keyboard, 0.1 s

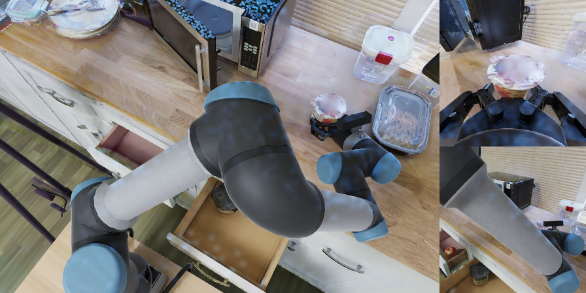R 340 855 544, -26 47 84, 95 0 30, 85. Camera 879, 0 89 46, 100 0 0

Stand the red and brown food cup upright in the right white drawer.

> x8
